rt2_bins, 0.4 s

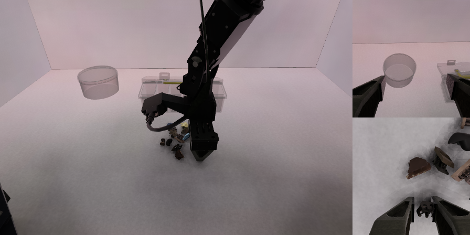R 221 -34 15, 0 -1 -100, 100 1 0, 17. L 270 268 335, 90 -12 -42, -9 -99 10, 69. Camera -101 11 337, 81 1 -59, 1 -100 -1

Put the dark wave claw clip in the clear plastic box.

0 129 128 171 128 128 128 220 128 128 128 128 128 128 0
